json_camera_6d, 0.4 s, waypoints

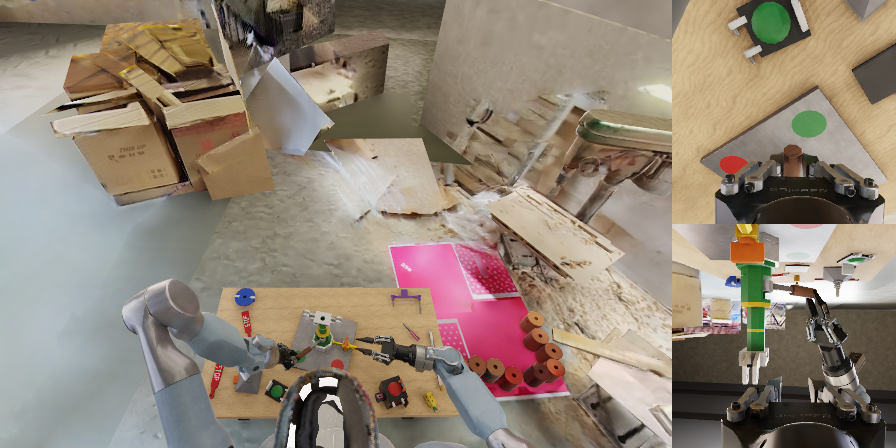R 76 408 1140, -98 -15 12, -20 73 -66, 30. L -140 485 1226, 38 35 86, -62 -59 52, 20. Camera 1676, 2 -68 -74
{"right": {"position": [0.076, 0.408, 1.140], "rotation": [-0.010, 0.669, 0.743, -0.197, 0.728, -0.657], "gripper": 0.030}, "left": {"position": [-0.140, 0.485, 1.226], "rotation": [-0.685, 0.728, 0.002, -0.622, -0.588, 0.517], "gripper": 0.020}}

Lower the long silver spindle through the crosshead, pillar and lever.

{"right": {"position": [0.076, 0.408, 1.140], "rotation": [-0.011, 0.667, 0.745, -0.198, 0.728, -0.656], "gripper": 0.030}, "left": {"position": [-0.139, 0.480, 1.234], "rotation": [-0.685, 0.729, 0.001, -0.624, -0.587, 0.516], "gripper": 0.003}}
